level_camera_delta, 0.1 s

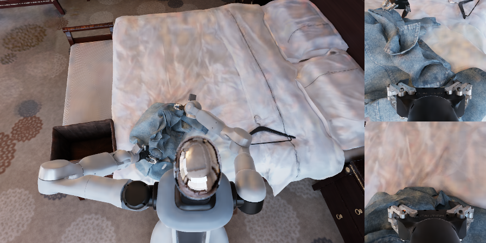R -21 1335 917, -26 80 54, 94 34 -5, 101. L -182 1317 564, 52 74 43, 63 1 -78, 101. Camera 1417, -1 86 52, 100 1 0

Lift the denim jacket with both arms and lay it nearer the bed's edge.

R497508506500500500500 L505509502500500500500
